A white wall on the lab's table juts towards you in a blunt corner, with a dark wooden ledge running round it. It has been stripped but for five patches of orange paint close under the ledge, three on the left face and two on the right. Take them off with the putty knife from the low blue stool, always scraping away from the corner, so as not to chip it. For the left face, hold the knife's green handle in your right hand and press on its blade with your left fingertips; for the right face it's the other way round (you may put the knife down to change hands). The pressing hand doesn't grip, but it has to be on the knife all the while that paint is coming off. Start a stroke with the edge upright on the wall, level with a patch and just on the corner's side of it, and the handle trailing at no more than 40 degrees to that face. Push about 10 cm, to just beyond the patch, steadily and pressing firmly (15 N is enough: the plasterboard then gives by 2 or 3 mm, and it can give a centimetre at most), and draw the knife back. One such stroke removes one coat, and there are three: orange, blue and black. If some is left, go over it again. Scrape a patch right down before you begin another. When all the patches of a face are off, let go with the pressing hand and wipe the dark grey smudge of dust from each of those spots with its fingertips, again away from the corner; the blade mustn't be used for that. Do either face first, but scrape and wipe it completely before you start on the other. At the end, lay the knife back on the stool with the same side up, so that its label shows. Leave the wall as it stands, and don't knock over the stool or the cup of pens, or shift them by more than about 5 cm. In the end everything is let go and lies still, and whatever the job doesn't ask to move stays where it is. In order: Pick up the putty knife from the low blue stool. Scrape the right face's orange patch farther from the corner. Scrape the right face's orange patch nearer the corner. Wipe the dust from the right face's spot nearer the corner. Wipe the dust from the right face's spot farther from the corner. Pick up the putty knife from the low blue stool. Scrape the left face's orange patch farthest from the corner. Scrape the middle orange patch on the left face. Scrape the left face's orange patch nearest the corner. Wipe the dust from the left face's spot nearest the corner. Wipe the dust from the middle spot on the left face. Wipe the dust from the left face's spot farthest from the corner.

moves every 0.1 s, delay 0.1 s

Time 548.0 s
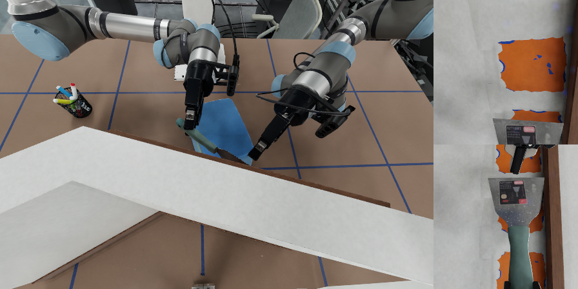C565 R492589301489500401500400500027 L526589287435521427485402484001

R501500492 L494499485
R501499493 L494499486
R501499493 L494499487
R500499493499500500490 L493499488
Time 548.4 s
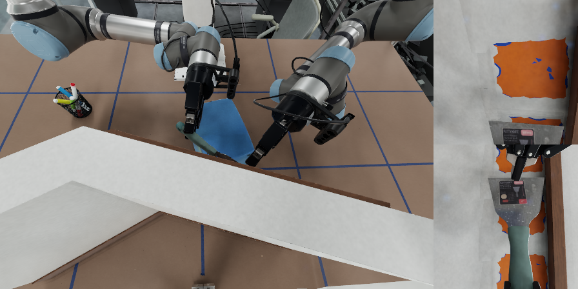C565 R492589299489500401500400500027 L525589283435521427485402484001

R500499493 L493499488
R500500493 L493499489
R500499494 L494499489
R501499495 L495499490
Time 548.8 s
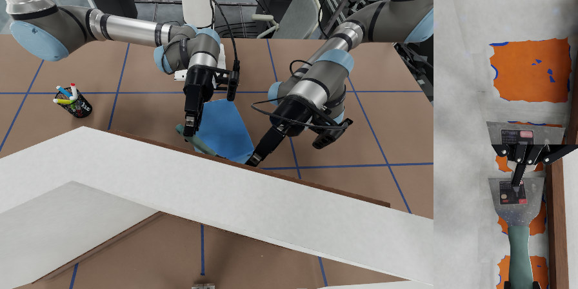C565 R492589297489500401500400500027 L523589281435521427485402484001

R501499495 L495499491
R501499496 L496499492
R501499496 L496499493
R501499496 L497499494
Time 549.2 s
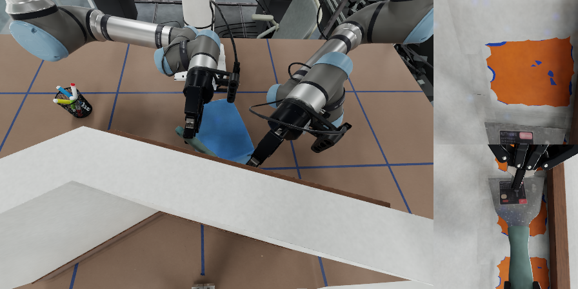C565 R492589296489500401500400500027 L522589279435521427485402484001

R500499497 L497499495
R500499497 L497499495
R500499497 L498499495
R500499497 L498499495
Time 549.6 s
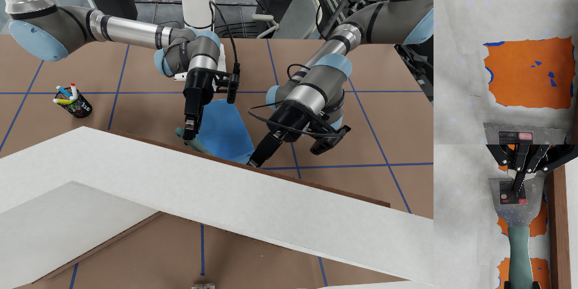C565 R492589296489500401500400500027 L521589277435521427485402484001

R500499497 L498499495
R500499497 L498499496
R500499497 L499499496
R500499497 L499499496
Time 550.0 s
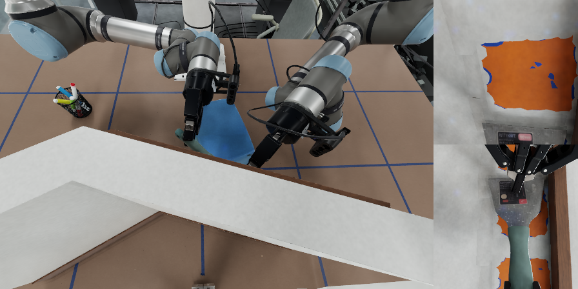C565 R491589295489500401500400500027 L520589276435521427485402484001

R500499497 L499499496
R500499497 L499499496
R500499497 L499499496
R500499497 L499499497
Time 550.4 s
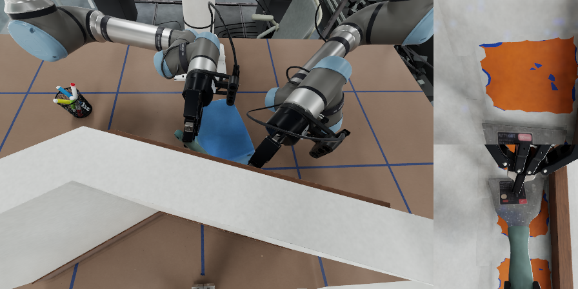C565 R491589294488500401500400500027 L520589275435521427485402484001

R500499497 L499499497
R500499497 L499499497
R500499497 L500499497
R500499498 L500499497
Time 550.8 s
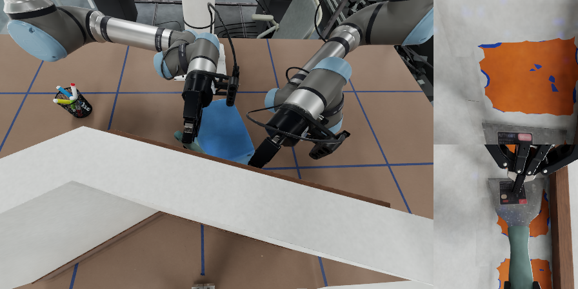C565 R491589293488500401500400500027 L520589275435521427485402484001

R500499498 L500499498
hold
hold
hold
